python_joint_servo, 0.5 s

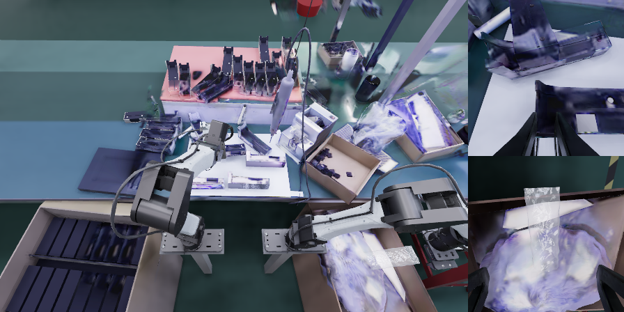R joints -94 125 89 -48 -1 -8, -24 -604 9, 1 -12 -99, -100 -8 0, 97. L joints -18 78 39 -17 -19 -21, 324 124 82, 60 15 -79, 17 -98 -5, 17. Camera -197 44 843, 54 -2 -84, -1 -100 1
right.servo_j([-1.637, 2.180, 1.560, -0.830, -0.018, -0.142])
right.gripper.move(0.097)
left.servo_j([-0.312, 1.360, 0.672, -0.290, -0.328, -0.359])
left.gripper.move(0.017)

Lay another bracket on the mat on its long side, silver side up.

right.gripper.move(0.098)
left.servo_j([-0.349, 1.498, 1.153, -1.001, -0.126, -0.447])
left.gripper.move(0.003)
